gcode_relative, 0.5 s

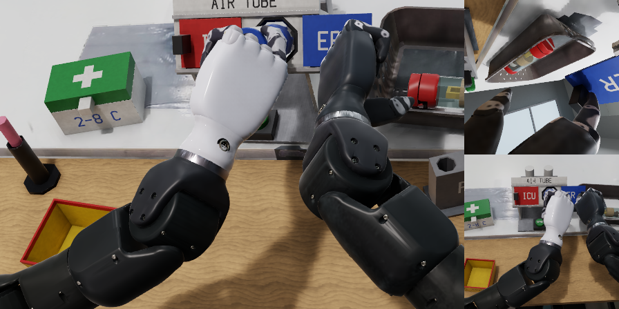R 572 -139 126, 66 -52 -55, 72 64 26, 89, tips 9 75 168, 8 174 172, -5 102 119, -25 104 120, -43 106 119. L 537 2 200, 91 35 -24, 42 -70 57, 41, tips -17 83 166, -18 147 177, -2 100 118, 18 103 120, 36 106 119. Camera 18 -210 693, 58 31 -76, 22 -95 -22

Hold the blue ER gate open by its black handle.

T1 G91 G1 X0.0 Y0.0 Z0.0 A0.0 B0.0 C0.0 S93.0
T2 G91 G1 X10.2 Y0.2 Z-8.5 A0.0 B0.0 C0.0 S0.0
